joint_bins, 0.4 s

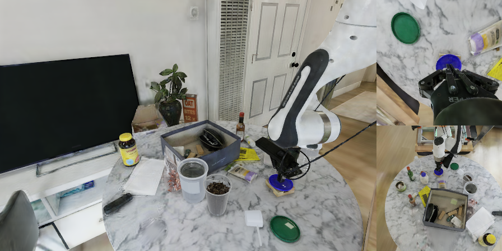R joints 21 22 -19 -149 42 168 74, 403 -46 56, 0 1 -100, 92 -40 -1, 7. Camera 247 571 577, 66 -60 -45, -69 -72 -5

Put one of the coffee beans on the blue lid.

126 129 130 129 129 129 127 0
